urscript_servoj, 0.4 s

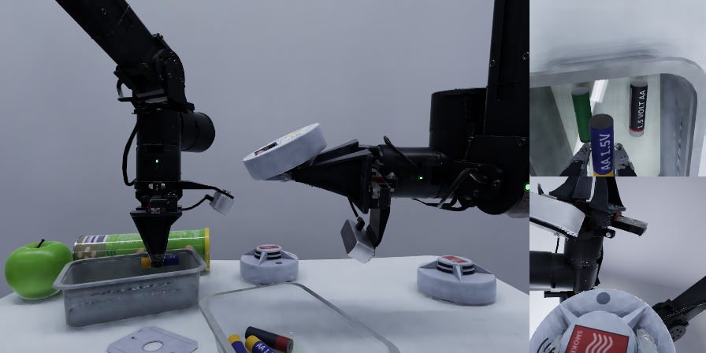R joints 13 125 43 88 -72 172, 344 -58 175, 9 100 3, -98 9 -20, 44. L joints -24 132 101 -59 -2 49, 399 129 61, -2 2 -100, -96 -29 1, 13. Camera -46 -30 183, 100 3 -4, 3 -100 -2
servoj([0.2325, 2.1761, 0.7533, 1.5352, -1.2616, 3.0104]) # right
rq_move(128) # right
servoj([-0.4268, 2.2977, 1.7601, -1.0234, -0.0354, 0.8600]) # left
rq_move(218) # left

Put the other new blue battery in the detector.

rq_move(255) # right
servoj([-0.4731, 2.0815, 1.7155, -1.0464, 0.0150, 1.3409]) # left
rq_move(255) # left
